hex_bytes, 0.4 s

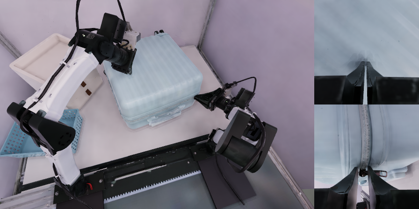R 207 591 416, -69 17 70, 22 97 -2, 13. L -117 455 460, 27 77 57, 90 0 -43, 0. Camera 720, 0 85 53, 100 0 0

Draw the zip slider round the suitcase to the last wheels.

6947E889B6C382F792EAC8057FD7FF800800800FFF
